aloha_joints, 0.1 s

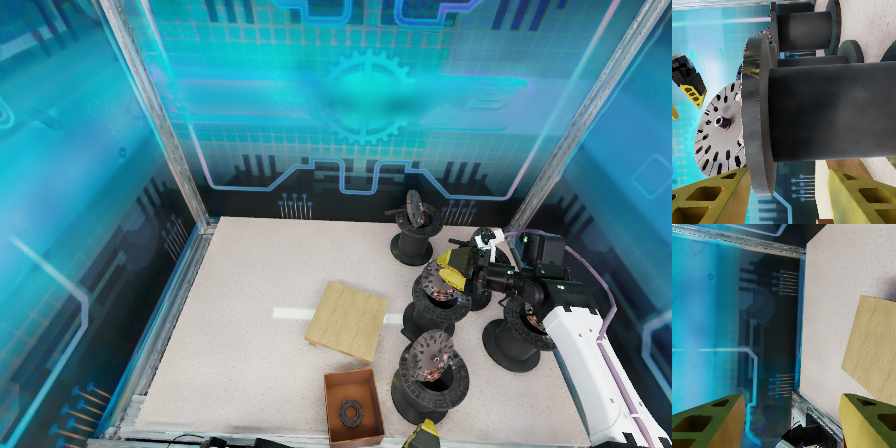R joints -4 80 77 -37 -63 41, 346 -177 335, 39 87 -30, 6 -35 -94, 46. L joints -101 125 57 65 -79 91, 83 -143 136, 93 -36 -1, 1 6 -100, 42. Camera -59 43 895, 68 3 -73, 5 -100 1
[-1.754, 2.182, 0.996, 1.141, -1.387, 1.584, 0.45, -0.066, 1.400, 1.339, -0.652, -1.100, 0.714, 0.49]

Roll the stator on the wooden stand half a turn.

[-1.761, 2.131, 0.997, 1.107, -1.411, 1.566, 0.45, -0.066, 1.400, 1.339, -0.652, -1.100, 0.714, 0.50]
